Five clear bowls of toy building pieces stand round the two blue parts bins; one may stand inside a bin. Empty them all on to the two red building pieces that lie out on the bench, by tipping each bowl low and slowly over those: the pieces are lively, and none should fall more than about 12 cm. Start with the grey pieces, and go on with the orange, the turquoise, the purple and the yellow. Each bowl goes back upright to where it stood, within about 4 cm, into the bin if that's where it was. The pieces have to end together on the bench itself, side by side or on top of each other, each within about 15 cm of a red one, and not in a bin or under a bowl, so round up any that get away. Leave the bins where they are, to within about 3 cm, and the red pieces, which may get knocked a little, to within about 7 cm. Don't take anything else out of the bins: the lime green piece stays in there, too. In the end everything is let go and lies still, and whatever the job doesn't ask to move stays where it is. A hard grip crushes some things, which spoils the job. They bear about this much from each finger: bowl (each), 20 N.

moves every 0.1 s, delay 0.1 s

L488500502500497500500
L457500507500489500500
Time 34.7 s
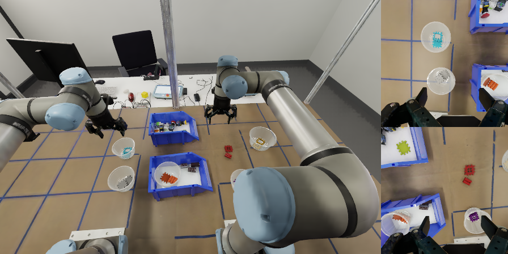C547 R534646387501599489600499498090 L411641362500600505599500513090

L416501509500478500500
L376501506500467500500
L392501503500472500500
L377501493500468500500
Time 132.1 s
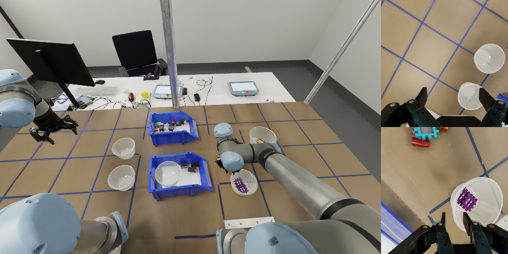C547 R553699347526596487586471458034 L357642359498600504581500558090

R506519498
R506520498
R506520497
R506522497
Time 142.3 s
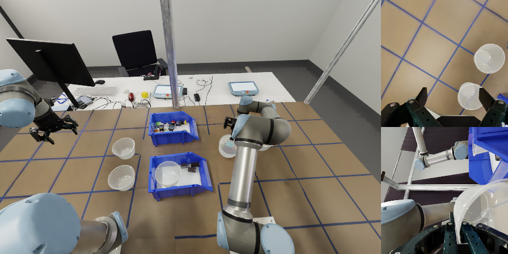C547 R557678387456480412491598482007 L357642359498600504581500558090

R499479497504500498500
R499483496506499497500
R497486492513499494500
R495491489518500491500
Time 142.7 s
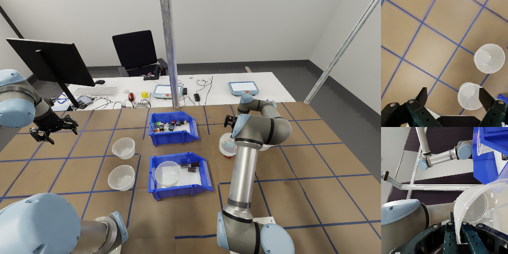C547 R557674387456481412491598483007 L357642359498600504581500558090

R493496486522500489500
R492499484526500487500
R491502484527500486500
R491504484528500486500
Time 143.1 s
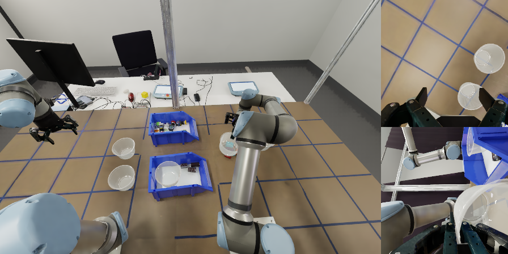C547 R556672384455499410499600500007 L357642359498600504581500558090

R493504488522500489500
R493505489521500489500
R494506490519500490500
R494507490518500491500
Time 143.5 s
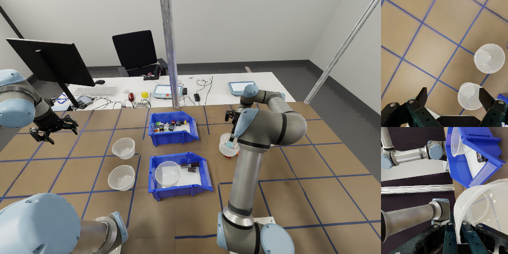C547 R554674381457522413510598520007 L357642359498600504581500558090

R495507490518500491500
R495507491517500492500
R496507491515500492500
R496506492514500493500
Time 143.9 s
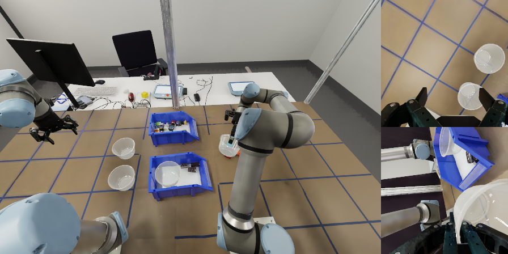C547 R553675379458538417517593534007 L357642359498600504581500558090

R497505493511499494500
R497503494511499494500
R497501494511499494500
R497500494511500494500
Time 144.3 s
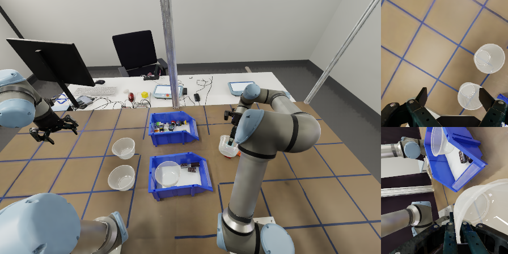C547 R552677377461548422521588543007 L357642359498600504581500558090

R497500494511500494500
R497499494510500495500
R498499495508500496500
R498499496508500496500
